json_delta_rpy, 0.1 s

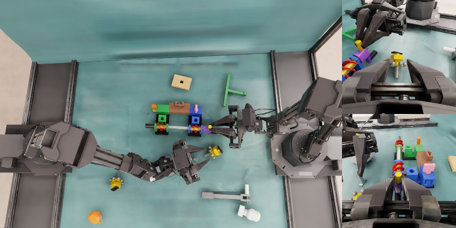R 73 -141 78, 2 97 -24, 100 -3 -5, 11. L -28 -115 77, 32 -91 -27, -94 -34 2, 32. Camera -159 -6 1039, 28 2 -96, 1 -100 -1

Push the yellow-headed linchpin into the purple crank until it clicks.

{"right": {"position": {"x": 0.0, "y": 0.7, "z": 3.1}, "rotation": {"roll": 0.8, "pitch": -0.3, "yaw": 0.0}, "grip": 0.00}, "left": {"position": {"x": -9.8, "y": -1.6, "z": 4.7}, "rotation": {"roll": 1.3, "pitch": 0.5, "yaw": -2.7}, "grip": 0.84}}
